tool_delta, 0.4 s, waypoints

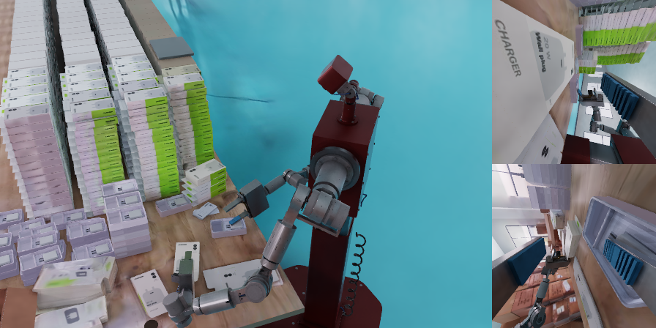R -63 1265 1487, -80 29 -52, 25 96 16, 74. L -204 1280 1238, -5 21 98, 0 -98 21, 74. Base. Head 0 54. Camera 1339, 0 56 83, 100 0 0

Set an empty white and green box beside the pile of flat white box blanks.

R499503493499500500501 L499499499499500500500 B500500500
